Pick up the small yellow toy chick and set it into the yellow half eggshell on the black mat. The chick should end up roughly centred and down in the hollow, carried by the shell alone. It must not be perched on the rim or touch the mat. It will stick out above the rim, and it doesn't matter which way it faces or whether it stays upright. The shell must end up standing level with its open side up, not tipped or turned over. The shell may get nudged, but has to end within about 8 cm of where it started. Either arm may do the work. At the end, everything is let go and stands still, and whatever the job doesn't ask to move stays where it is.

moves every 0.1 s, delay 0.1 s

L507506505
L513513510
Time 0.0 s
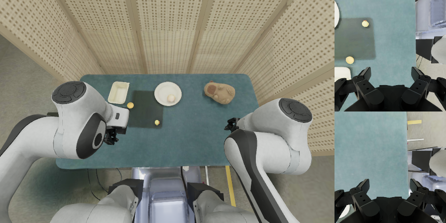C568 R575651276500600497493497400085e565564160 L450649286501600499492499400085e441564169

L523522517
L531531521499499500500
L533534521
L534536521498498499500
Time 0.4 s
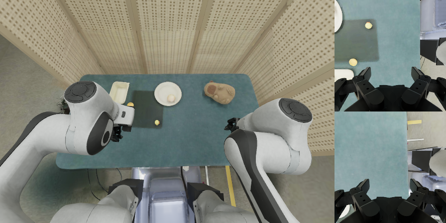C568 R575651276500600497493497400085e565564160 L454653290500600501491501400085e442562173

L534536522498497499500
L535536524498497499500
L528528519498498499500
L528529520
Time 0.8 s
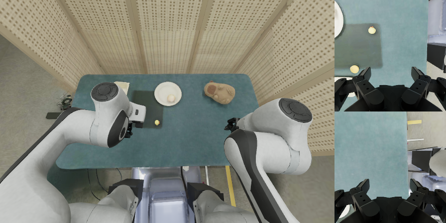C568 R575651276500600497493497400085e565564160 L462663296499600501492500400085e443558185

L529531521499498499500
L532534523499497499500
L528529518498497499500
L528532518498498499500
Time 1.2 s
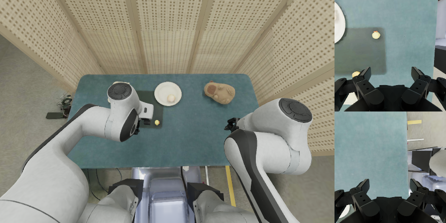C568 R575651276500600497493497400085e565564160 L469670301499600501493501400085e445556196

L528534520
L530538522
L525532517
L524535517499498500500
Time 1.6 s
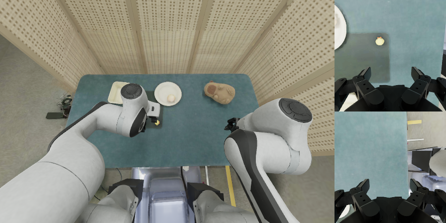C568 R575651276500600497493497400085e565564160 L476679306500600501494501400085e447556207

L524537518
L525542520
L521535516
L520538516499498501500
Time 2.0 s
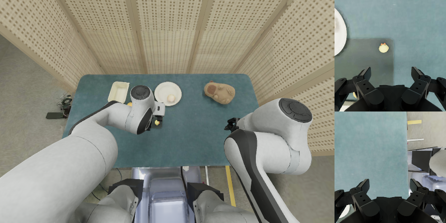C568 R575651276500600497493497400085e565564160 L482688310501600501495501400085e449558219

L518537515
L517537515
L514530511
L512528510
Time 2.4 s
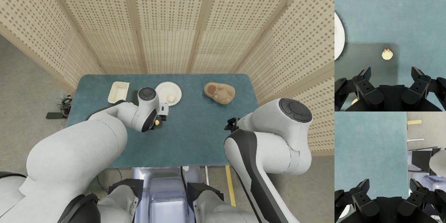C568 R575651276500600497493497400085e565564160 L486697314501600500496500400085e451561229

L510524508
L509522507
L508519506
L507517506500498501500
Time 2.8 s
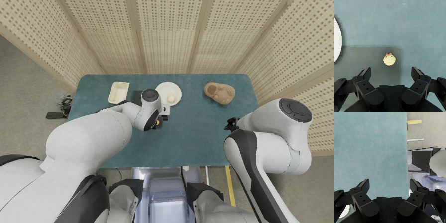C568 R575651276500600497493497400085e565564160 L488703315501600500496500400085e452563235

L505514505
L504513505
L503514505
L503515505
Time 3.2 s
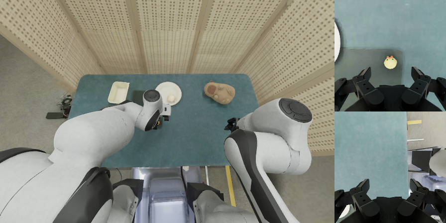C568 R575651276500600497493497400085e565564160 L489706316501600500497500400085e453565238

L503514504
L502512504
L502509503
L501507503
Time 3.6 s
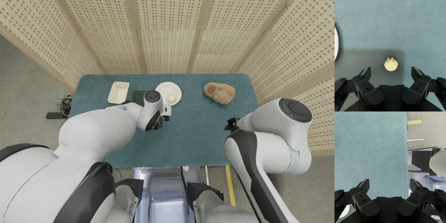C568 R575651276500600497493497400085e565564160 L490708316501600499497499400085e453566240

L501506503
L501505503
L501505502
L501504502
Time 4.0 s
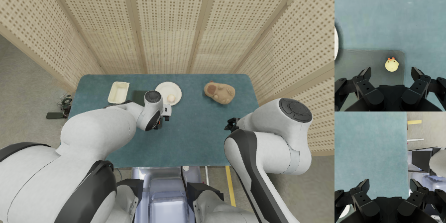C568 R575651276500600497493497400085e565564160 L490709317500600500497500400085e454566241

L501503501
hold
hold
hold
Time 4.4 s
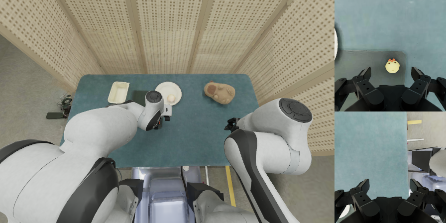C568 R575651276500600497493497400085e565564160 L490710317500600500498500400085e454567242

hold
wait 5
L498503498500500500487
L498507498500500500487
L497510497500500500490
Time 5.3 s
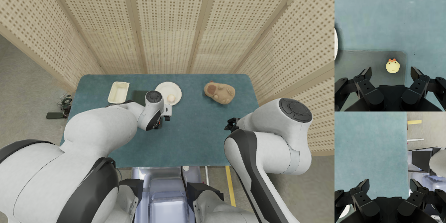C568 R575651276500600497493497400085e565564160 L490710317500600500498500400078e454567242

L497513496
L498513495
L498513496500500500488
L499512496500500500487
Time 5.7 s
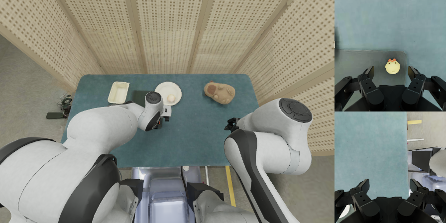C568 R575651276500600497493497400085e565564160 L489712317500600500497500400071e454568244

L499511497500500500490
L499509497
L499506497
L499504497
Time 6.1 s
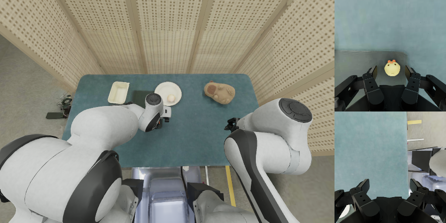C568 R575651276500600497493497400085e565564160 L489715317500600500497500400059e455569245

L499502498
L499502498
L499502498
L500502497
L500502498
L500501498
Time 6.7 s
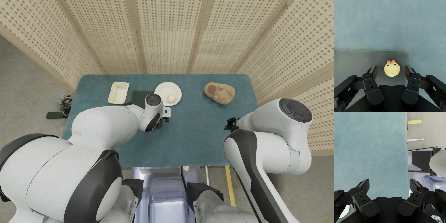C568 R575651276500600497493497400085e565564160 L489716316500600500497500400059e455569246

hold
hold
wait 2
L500500500500500500460
L500500500500500500460
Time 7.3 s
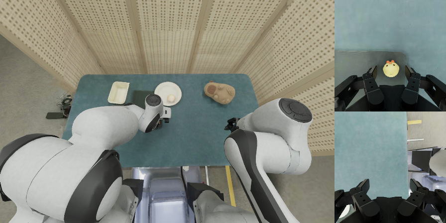C568 R575651276500600497493497400085e565564160 L489716316500600500497500400058e455569246

L500500500500500500460
L500500500500500500460
L500500500500500500462
L500500500500500500471
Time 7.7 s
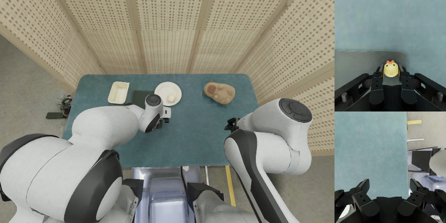C568 R575651276500600497493497400085e565564160 L489716316500600500497500400027e455569246

L500500500500500500475
L500500500500500500475
L500500500500500500475
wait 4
L498489501
L497478502
L487462508
L476448513
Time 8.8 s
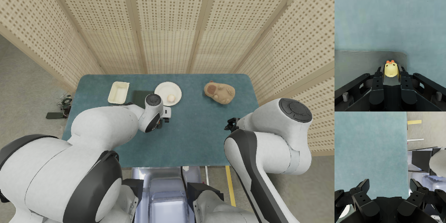C568 R575651276500600497493497400085e565564160 L489714317500600501498501400025e454568244

L467449518
L462456521
L461466521
L471478515497501498490
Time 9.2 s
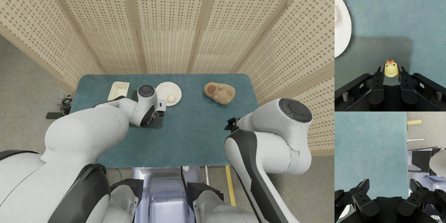C568 R575651276500600497493497400085e565564160 L478701324498600503499503400025e451564238

L472486516497501498490
L471490518497501498490
L467491521497501498490
L473493519497501498490
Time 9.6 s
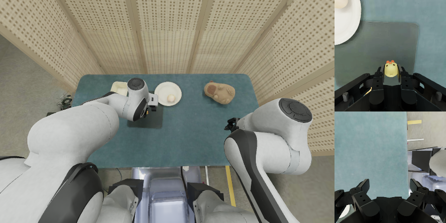C568 R575651276500600497493497400085e565564160 L469698329498600503499503400025e448564237

L472497521496502497490
L471502523496502497490
L468505526496502497490
L474505523497501497490
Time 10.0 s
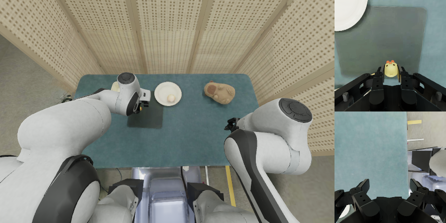C568 R575651276500600497493497400085e565564160 L459696334497600503499503400025e446564239

L474509523497501497490
L476511522497501497490
L477511522497502497490
L483509518497502497490
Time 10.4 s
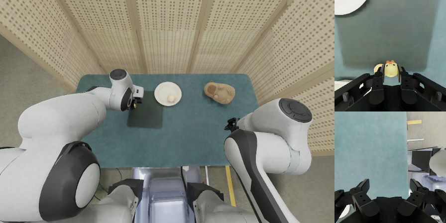C568 R575651276500600497493497400085e565564160 L449699340497600502499502400025e443567244

L486510516497502496490
L490509514497501496490
L492509512498501496490
L493508511498501497490
